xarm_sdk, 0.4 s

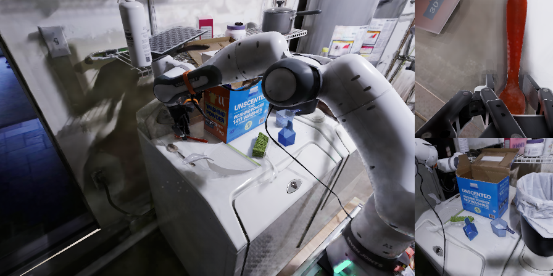R 704 134 14, -16 -18 -97, -62 78 -5, 42. Camera 17 517 567, 65 -48 -59, -58 -81 1
arm.set_servo_cartesian([704.0, 134.1, 13.6, -177.3, -13.8, -142.3])
arm.set_gripper_position(397)

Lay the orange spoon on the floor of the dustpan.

arm.set_servo_cartesian([691.4, 127.6, 17.5, -177.8, -13.5, -142.2])
